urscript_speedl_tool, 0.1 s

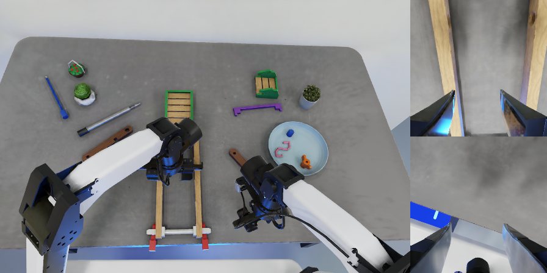R 202 769 167, 3 99 -14, 91 3 41, 50. L -35 768 283, 2 100 -2, 100 -2 2, 45. Camera 842, 7 88 48, 100 -8 0

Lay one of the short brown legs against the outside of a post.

speedl(in_tool([0.137, 0.070, -0.010, -0.03, 0.14, -0.23]), a=5) # right
rq_move(105) # right
speedl(in_tool([0.000, 0.000, 0.000, 0.00, 0.00, 0.00]), a=5) # left
rq_move(116) # left
